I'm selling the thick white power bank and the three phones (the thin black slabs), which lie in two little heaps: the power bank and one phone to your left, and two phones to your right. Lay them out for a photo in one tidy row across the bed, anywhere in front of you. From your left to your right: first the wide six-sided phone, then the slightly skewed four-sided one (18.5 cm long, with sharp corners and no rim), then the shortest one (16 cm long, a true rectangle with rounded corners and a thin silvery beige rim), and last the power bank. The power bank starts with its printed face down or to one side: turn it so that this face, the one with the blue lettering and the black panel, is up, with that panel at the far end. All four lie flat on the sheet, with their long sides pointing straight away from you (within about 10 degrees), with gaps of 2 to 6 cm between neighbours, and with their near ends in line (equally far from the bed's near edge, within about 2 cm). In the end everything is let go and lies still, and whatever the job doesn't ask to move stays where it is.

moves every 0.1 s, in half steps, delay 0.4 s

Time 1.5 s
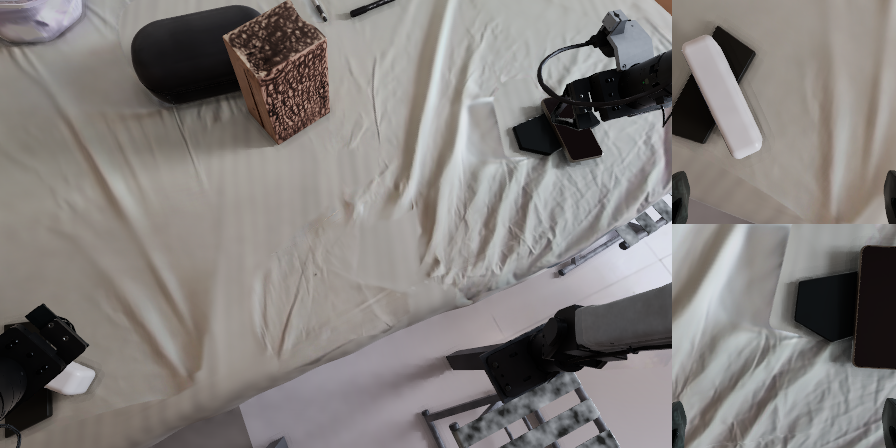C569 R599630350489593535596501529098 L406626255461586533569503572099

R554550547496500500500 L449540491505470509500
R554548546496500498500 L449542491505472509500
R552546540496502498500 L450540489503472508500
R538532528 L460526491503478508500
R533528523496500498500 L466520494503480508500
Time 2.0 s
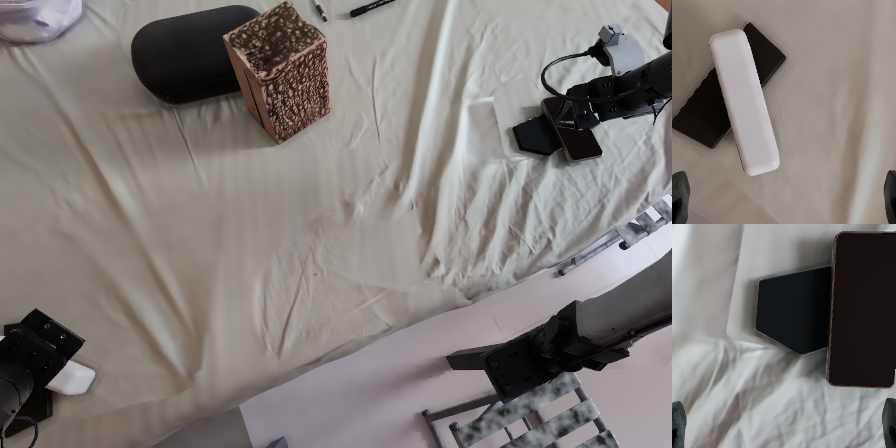C569 R609643358489595530596502527098 L399634253453584527556504583099

R532524523 L471516492503482508500
R532526523496500498500 L472520490502482505500
R529526515 L476520490500484504500
R524522510494500499500 L478518490498486504500
R522516510 L482514490498488504500
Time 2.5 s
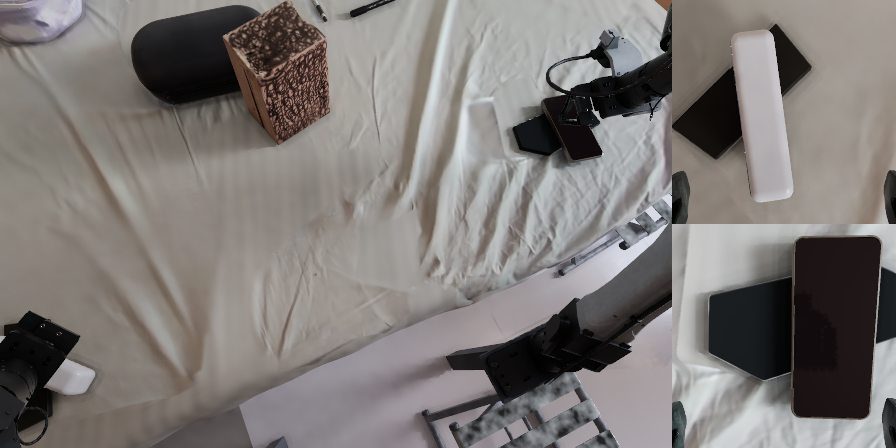C569 R616651365491595528597502526098 L394640253448582523546504589099

R520514509 L482514490499490502500
R518516504496500500500 L485514489499490502500
R517518501493502501500 L485516489499490502500
R516518503493502501500 L487516490499490502500
R514514502 L490514489499490502500
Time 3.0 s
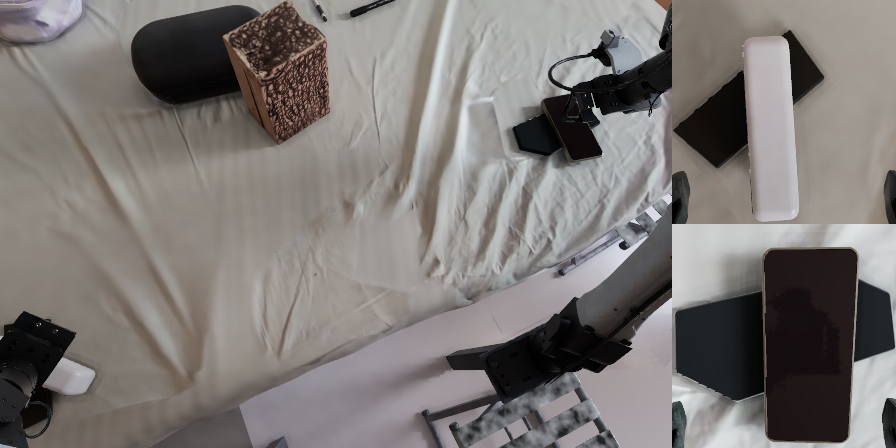C569 R620655368492596528597501525098 L391643252446581521541504591099

R510510498 L491510490497492501500
R507506494 L491506490497494501500
R507506494 L493506491497494501500
R507506494 L493506491
R505506493 L493506491
